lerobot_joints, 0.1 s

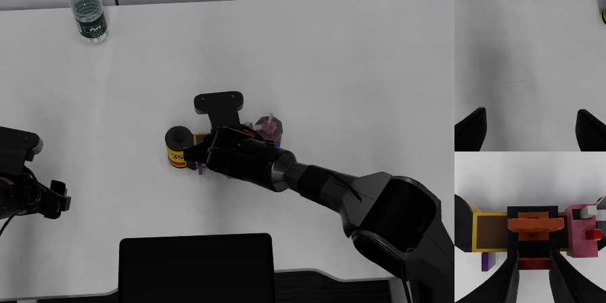R joints 53 112 -79 -29 49 65, 333 -7 103, 49 2 -87, 6 -100 1, 23. L joints 6 59 -39 -15 50 28, 238 287 174, 45 -13 -88, -27 -96 1, 68. Camera -193 17 1144, 45 -2 -89, -5 -100 0
{"right_j1.pos": 53.4, "right_j2.pos": 112.1, "right_j3.pos": -79.2, "right_j4.pos": -29.1, "right_j5.pos": 49.3, "right_j6.pos": 64.9, "right_grip.pos": 23, "left_j1.pos": 6.5, "left_j2.pos": 59.3, "left_j3.pos": -39.3, "left_j4.pos": -14.9, "left_j5.pos": 49.8, "left_j6.pos": 28.3, "left_grip.pos": 68}

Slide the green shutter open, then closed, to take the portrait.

{"right_j1.pos": 53.6, "right_j2.pos": 112.8, "right_j3.pos": -78.7, "right_j4.pos": -30.0, "right_j5.pos": 48.4, "right_j6.pos": 65.7, "right_grip.pos": 12, "left_j1.pos": 6.5, "left_j2.pos": 59.3, "left_j3.pos": -39.3, "left_j4.pos": -14.9, "left_j5.pos": 49.8, "left_j6.pos": 28.3, "left_grip.pos": 68}
